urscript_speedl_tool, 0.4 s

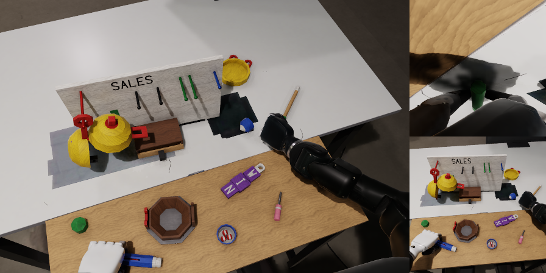R 218 859 515, 25 83 49, -90 0 45, 13, tips -31 90 169, -32 129 175, -32 98 117, -52 101 114, -69 103 109. L -194 848 147, 14 96 22, 9 -24 97, 26, tips -7 87 173, -7 135 184, 6 98 122, 25 101 123, 44 103 122. Camera 862, 0 87 50, 100 0 0

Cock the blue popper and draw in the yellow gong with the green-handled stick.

speedl(in_tool([-0.015, 0.000, -0.029, 0.00, 0.00, 0.00]), a=5) # right
rq_move(255) # right
set_thumb([0.000, 0.000, 0.000]) # right
set_index([0.000, 0.000, 0.000]) # right
set_middle([0.000, 0.000, 0.000]) # right
set_ring([0.000, 0.000, 0.000]) # right
set_little([0.000, 0.000, 0.000]) # right
speedl(in_tool([-0.002, 0.011, -0.030, -0.02, 0.01, 0.00]), a=5) # left
rq_move(255) # left
set_thumb([0.000, 0.000, 0.000]) # left
set_index([0.000, 0.000, 0.000]) # left
set_middle([0.000, 0.000, 0.000]) # left
set_ring([0.000, 0.000, 0.000]) # left
set_little([0.000, 0.000, 0.000]) # left
